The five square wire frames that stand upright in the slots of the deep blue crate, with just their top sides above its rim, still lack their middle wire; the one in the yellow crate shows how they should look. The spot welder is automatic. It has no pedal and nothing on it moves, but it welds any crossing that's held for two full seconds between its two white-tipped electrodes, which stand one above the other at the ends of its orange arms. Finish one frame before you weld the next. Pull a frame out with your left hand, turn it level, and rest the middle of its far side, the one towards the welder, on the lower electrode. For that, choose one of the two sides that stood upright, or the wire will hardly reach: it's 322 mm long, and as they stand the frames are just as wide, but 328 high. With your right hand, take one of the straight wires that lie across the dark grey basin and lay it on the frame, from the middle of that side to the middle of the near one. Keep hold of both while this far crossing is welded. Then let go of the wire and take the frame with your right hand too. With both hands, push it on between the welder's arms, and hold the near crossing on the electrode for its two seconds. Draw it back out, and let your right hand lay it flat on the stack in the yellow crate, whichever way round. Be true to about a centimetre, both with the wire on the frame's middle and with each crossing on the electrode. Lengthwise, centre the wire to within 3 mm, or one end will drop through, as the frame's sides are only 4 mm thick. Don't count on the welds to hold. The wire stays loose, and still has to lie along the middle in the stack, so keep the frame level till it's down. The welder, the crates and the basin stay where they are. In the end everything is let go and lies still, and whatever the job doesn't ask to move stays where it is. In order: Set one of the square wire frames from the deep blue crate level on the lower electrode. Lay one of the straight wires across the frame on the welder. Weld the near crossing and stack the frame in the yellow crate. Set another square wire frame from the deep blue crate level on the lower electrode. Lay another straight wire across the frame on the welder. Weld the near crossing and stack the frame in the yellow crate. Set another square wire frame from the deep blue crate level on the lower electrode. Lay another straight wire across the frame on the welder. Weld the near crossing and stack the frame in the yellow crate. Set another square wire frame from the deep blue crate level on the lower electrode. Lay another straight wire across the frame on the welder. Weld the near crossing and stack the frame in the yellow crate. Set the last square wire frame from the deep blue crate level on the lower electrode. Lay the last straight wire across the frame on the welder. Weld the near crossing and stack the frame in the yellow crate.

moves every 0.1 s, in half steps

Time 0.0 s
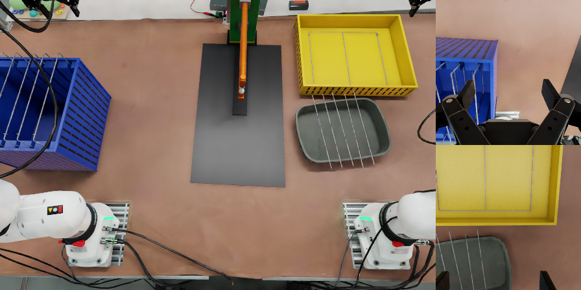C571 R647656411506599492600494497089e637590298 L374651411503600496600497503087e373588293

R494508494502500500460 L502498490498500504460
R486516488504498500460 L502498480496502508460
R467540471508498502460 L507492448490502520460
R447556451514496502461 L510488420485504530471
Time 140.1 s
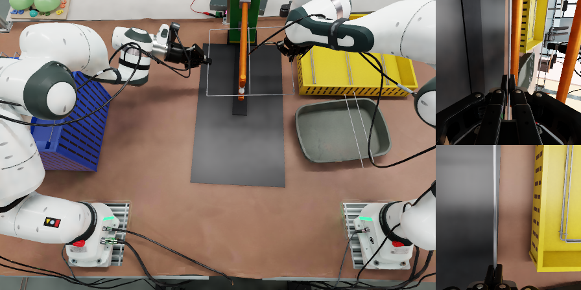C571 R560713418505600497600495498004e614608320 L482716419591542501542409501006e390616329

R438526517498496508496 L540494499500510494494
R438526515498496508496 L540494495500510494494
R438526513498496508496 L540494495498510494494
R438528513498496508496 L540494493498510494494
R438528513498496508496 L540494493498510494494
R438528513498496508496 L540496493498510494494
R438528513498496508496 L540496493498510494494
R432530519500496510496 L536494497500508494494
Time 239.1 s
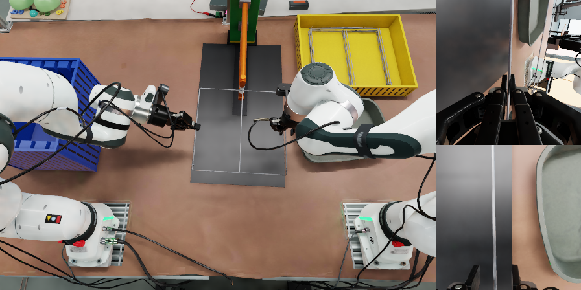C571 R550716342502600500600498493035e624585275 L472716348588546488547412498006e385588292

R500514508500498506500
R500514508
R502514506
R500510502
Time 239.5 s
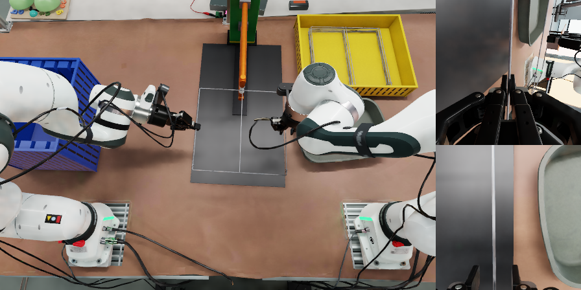C571 R551718343500600501600500494035e624585275 L472716348588546488547411498006e385588292

R498506500
hold
R496498498
R498498498
R498498498
R498498498
R498498498
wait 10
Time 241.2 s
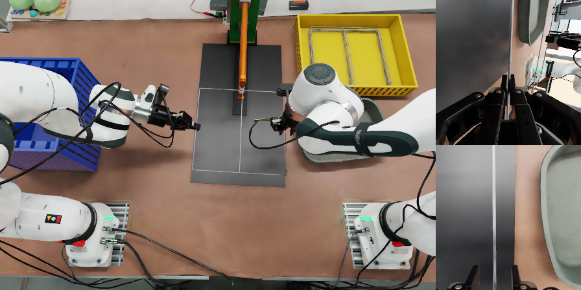C571 R550719343500600500600500494035e624585276 L472716348588546488547411498006e385588292

R500498500500500500465
R500498500500500500465
R500498500500500500467
R500498500500500500484
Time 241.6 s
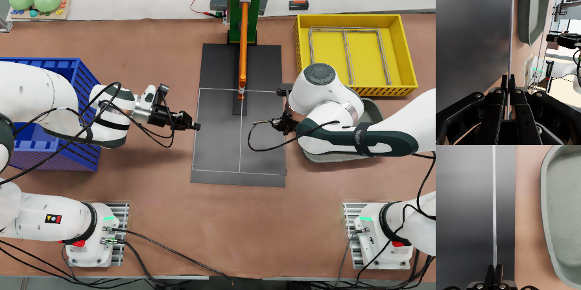C571 R550719343499600500600501494004e624585276 L472716348588546488546411498006e385588292

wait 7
R498494502 L510498500
R496492504498500498496 L524498501
R502484508498500496496 L546494503498500498493
R510478512496498496496 L568492507496500496493
R519474526496498496496 L580488520496500494493
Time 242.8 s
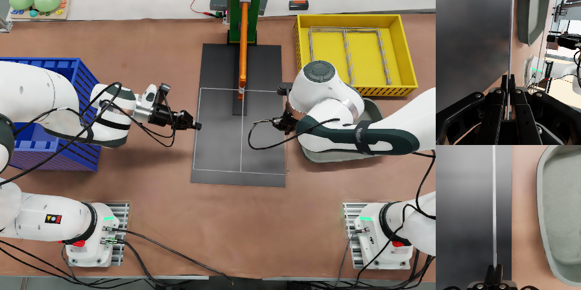C571 R552717343501600498600499494004e624585276 L474715348588546488547412499006e385589292

R527472541496498496496 L589488532496498494493
R519476564 L583492554496498492493
R508484582 L574496572498498492493
R494492608500496500496 L564500593498500494493
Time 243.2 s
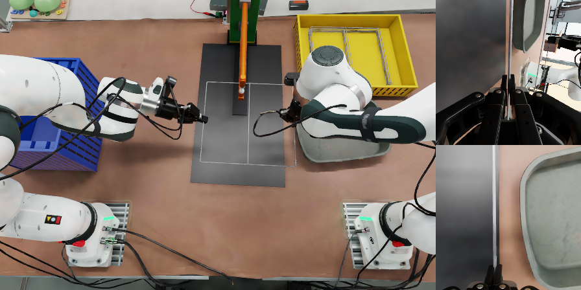C571 R558713351503600497600497494004e625585277 L480713355588545489546411500006e386590297

R483500628 L558504611
R475510647 L551506627498502496493
R471516659500494500496 L549510637
R466520665500492500496 L549512639500500494493
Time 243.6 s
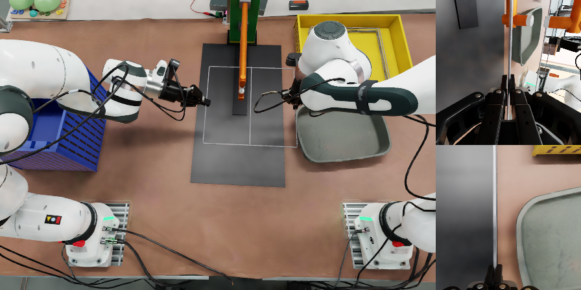C571 R559712368502600497600498495004e623588287 L481712373588546490546411501006e386595306

R464522667500492500496 L549512641
R460522667500494498496 L549512641500502494493
R456522665500494498496 L549510639500502494493
R452522661500494498496 L549508635500502494493
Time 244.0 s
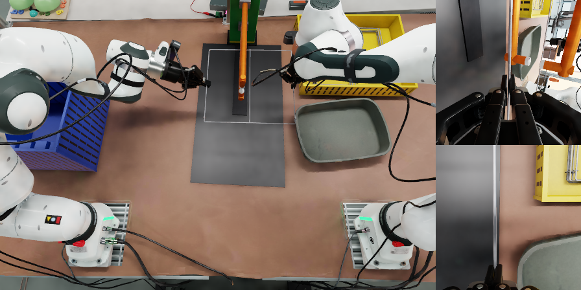C571 R559712390502600496600498496004e619594302 L481713394588546492547412501006e386603317

R451522657502492498496 L549508629500502492493
R449524643502492500496 L551506615500504492493
R447524629502494500496 L552506601500506492493
R450524607502494500496 L554504581500506492493
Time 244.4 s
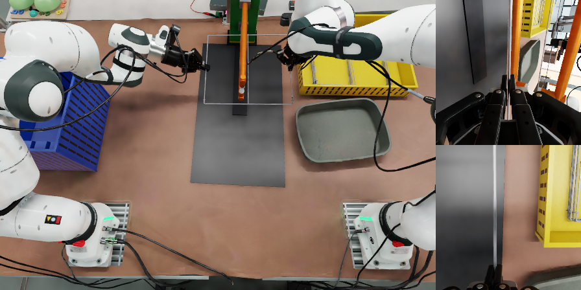C571 R558712409502600496600498497004e615603314 L480714412588547494547412501006e386611326

R450524591502494500496 L555504565500506492493
R453524567502494500496 L557502543500506492493
R455522551 L559500527500506492493
R457522533 L560498509500508492493
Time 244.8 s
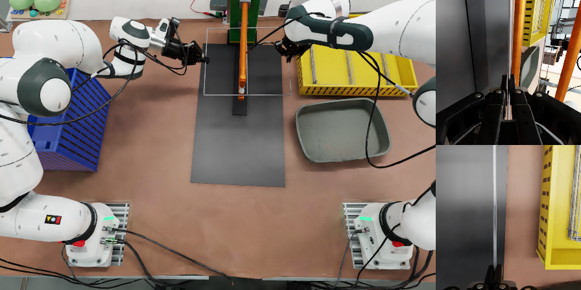C571 R558713417502600496600498498004e613608321 L479715420588546494546411501006e386616330

R458520521 L560498499500508492493
R458520515 L560496493500508492493
R458520511 L560496489500508494493
R456522511 L560496489500508494493
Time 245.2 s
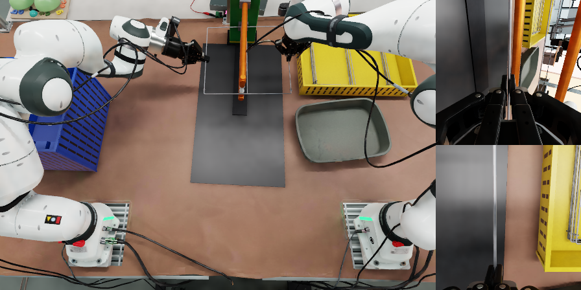C571 R558713418502600495600497498004e613609322 L480715421589546494546411501006e386617331

R456522511 L560496489500508494493
R456522511 L560496487500508494493
R456522509 L560496487498508494493
R452524517504494500496 L560496491500506494493
R447526523504494502496 L560494495500506496493
R439530535504492502496 L556492503500504498493
R431534545504490504496 L552492509
R423538544504492504496 L546496509500504498493
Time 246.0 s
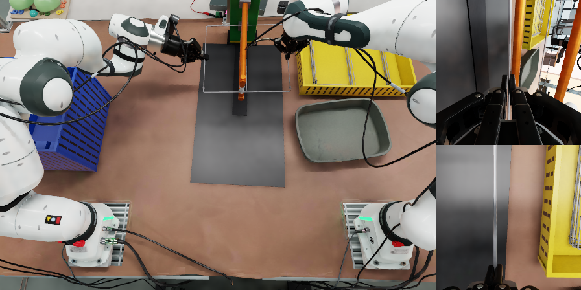C571 R557713420502600496600498499004e613611323 L479714422588547495547412501006e386617331

R417540540504492504496 L540502509
R419544530504494502496 L540508505500504496493
R421544524504494502496 L544512499500506494493
R430542516 L552514495500506494493
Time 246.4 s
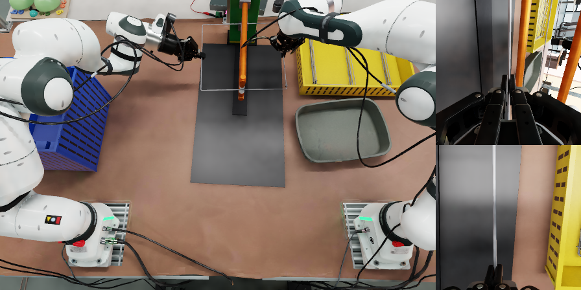C571 R553715425501600496600499500004e611616327 L475715425587549497549413502006e386618331

R436540511 L558514491500508492493
R440534509 L562508491500508492493
R442528507 L564504489502508492493
R442524507506496500496 L564500489502508492493
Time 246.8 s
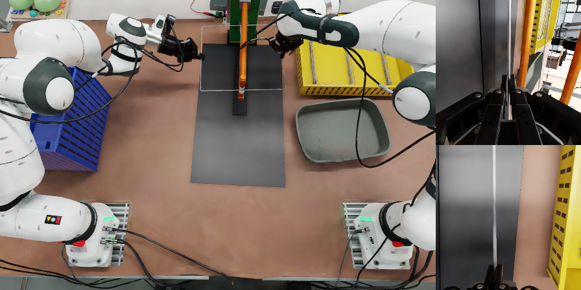C571 R553717425501600496600499501004e610617327 L475717425587549496549413503006e386619332

R442524507506496500496 L564498489502508492493
R442524507506496500496 L564498489502508492493
R442524507 L564498489502508492493
R442524507 L564498489502508492493
R442524507 L564498489502508492493
R442524507 L564498489502508492493
R442524507 L564498489502508492493
R442524507 L564498489502508492493
R442524507 L564498489502508492493
R442524507 L564498489502508492493
R442524507 L564498489502508492493
R442524507 L564498489502508492493
R442524507 L564498489502508492493
R442524507 L564498489502508492493
R442524507 L564498489502508492493
R442524507 L564498489502508492493
R442524507 L564498489502508492493
R442524507 L564498489502508492493
R442524507 L564498489502508492493
R442524507 L564498489502508492493
R442524507 L564498489502508492493
R442524507 L564498489502508492493
R442524507 L564498489502508492493
R442524507 L564498489502508492493
R442526507 L564498489502508492493
R442526507 L564498489502508492493
R442526507 L564498489502508492493
R446522505 L570496490502508492493
R450520503 L574494490502508492493
R462516501506498502496 L588488488504510492493
R476510497506500502496 L604482486504510492493
R490504486508500502496 L617476477506510492493
R499498472508500502496 L625474465504510492493
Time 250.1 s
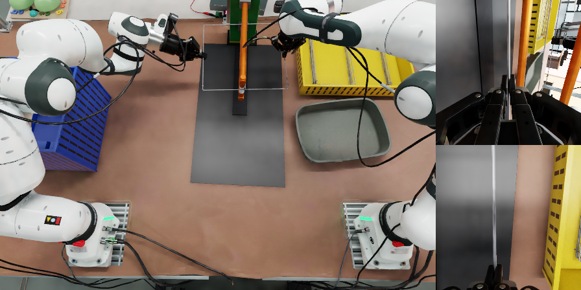C571 R556716426501600496600499500004e611616327 L478716426587549497549413501006e387619332

R491498448508500502496 L615476443504510492493
R482500430508500502496 L600476424502510492493
R468502403508498504496 L582478398502508492493
R459502383508500504496 L567478375502506494493
